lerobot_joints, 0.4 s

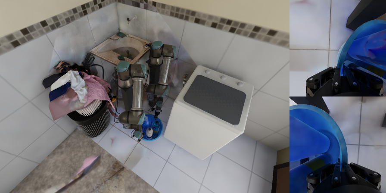R joints 209 46 64 -212 -93 -75, -257 -10 -741, -6 21 -97, 23 -95 -22, 7. L joints 221 36 68 -180 -83 -63, -307 327 -741, 6 -28 -96, 21 -93 29, 9. Camera -784 774 1001, 42 -44 -79, -72 -69 0
{"right_j1.pos": 209.0, "right_j2.pos": 46.2, "right_j3.pos": 63.9, "right_j4.pos": -212.5, "right_j5.pos": -93.2, "right_j6.pos": -74.9, "right_grip.pos": 8, "left_j1.pos": 220.7, "left_j2.pos": 36.3, "left_j3.pos": 68.2, "left_j4.pos": -179.7, "left_j5.pos": -82.7, "left_j6.pos": -63.2, "left_grip.pos": 10}

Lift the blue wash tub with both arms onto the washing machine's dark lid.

{"right_j1.pos": 210.9, "right_j2.pos": 40.7, "right_j3.pos": 71.6, "right_j4.pos": -214.8, "right_j5.pos": -94.4, "right_j6.pos": -70.2, "right_grip.pos": 0, "left_j1.pos": 218.5, "left_j2.pos": 31.8, "left_j3.pos": 76.3, "left_j4.pos": -183.7, "left_j5.pos": -82.5, "left_j6.pos": -62.5, "left_grip.pos": 0}
